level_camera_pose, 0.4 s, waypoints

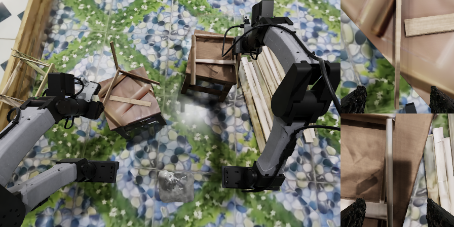R 293 674 436, 1 95 32, 100 -1 0, 60. L -315 662 182, 10 96 27, 95 -1 -32, 61. Camera 1005, -2 97 22, 100 2 0
R573669359501595532600499500060 L421665296510596527595499468061

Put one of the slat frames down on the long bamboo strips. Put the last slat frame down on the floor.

R573681364501595532600499500060 L423677300509596528595501468060
